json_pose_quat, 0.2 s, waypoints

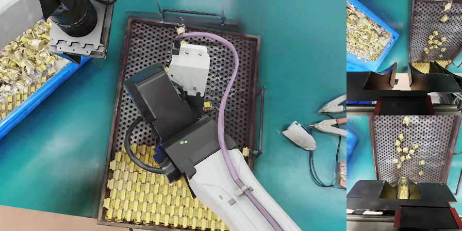R 350 68 69, 57 18 -80, 21 -98 -7, 15. L 386 231 141, 21 3 -98, 17 -99 0, 34. Camera 154 8 751, 28 9 -96, 31 -95 0
{"right": {"position": [0.350, 0.068, 0.069], "rotation": [0.065, -0.945, -0.089, -0.308], "gripper": 0.015}, "left": {"position": [0.386, 0.231, 0.141], "rotation": [0.008, -0.991, -0.083, -0.105], "gripper": 0.034}}

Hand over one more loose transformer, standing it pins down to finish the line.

{"right": {"position": [0.340, 0.062, 0.061], "rotation": [0.049, -0.949, -0.102, -0.293], "gripper": 0.000}, "left": {"position": [0.392, 0.233, 0.144], "rotation": [0.013, -0.989, -0.087, -0.120]}}
